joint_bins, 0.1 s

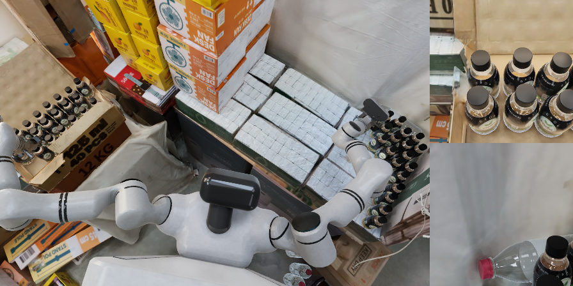R joints 51 69 -148 -52 -146 -48 272, 555 -563 75, 57 -59 -57, -71 -70 0, 50. L joints 39 -32 68 69 77 67 -200, 145 711 176, 23 35 -91, 87 -50 3, 25. Camera -85 -4 1073, 38 7 -92, 19 -98 0

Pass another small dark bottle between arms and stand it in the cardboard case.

128 129 128 130 128 129 128 196 128 127 129 129 129 127 127 0
